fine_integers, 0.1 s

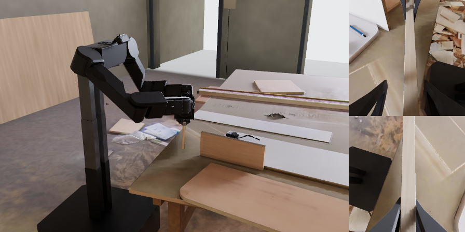R 421 41 131, -18 54 -82, 95 30 -2, 17. L 377 206 135, 25 -79 -56, -95 -31 1, 53. Camera 982 -1669 829, -32 88 -34, 94 34 0
42124,4122,13086,-15520,-20954,-4580,1684,37668,20571,13538,19216,-13847,10071,5328

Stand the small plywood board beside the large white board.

42501,4223,13686,-15454,-20936,-4782,0,37477,20488,13282,19223,-13965,9970,5524
